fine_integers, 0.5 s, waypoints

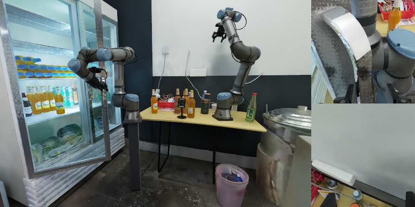R 339 -487 705, 55 4 -83, 2 -100 -3, 87. L -129 626 251, 74 -36 -57, -44 -90 0, 45. Camera -1278 287 362, 98 -6 -20, -6 -100 -1
33891,-48685,70547,-29731,-90,-8899,8718,-12879,62580,25106,25486,-5914,13292,4457

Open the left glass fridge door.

33891,-48685,70551,-29730,-90,-8901,8718,-25547,60133,25090,25850,-5168,13471,4396
